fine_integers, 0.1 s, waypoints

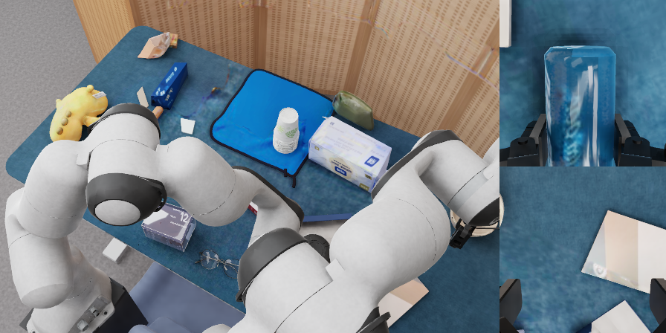R 505 -463 288, 0 -2 -100, -100 3 0, 85. L 267 -226 25, -1 0 -100, -94 34 1, 39. Camera -118 -309 1319, 43 26 -86, 52 -86 0
50498,-46323,28818,21722,-22484,206,8496,26736,-22603,2505,18010,-25687,-51,3876

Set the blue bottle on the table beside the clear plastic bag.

50507,-46305,28847,21733,-22484,195,8495,26788,-22657,2483,18025,-25655,-39,6557
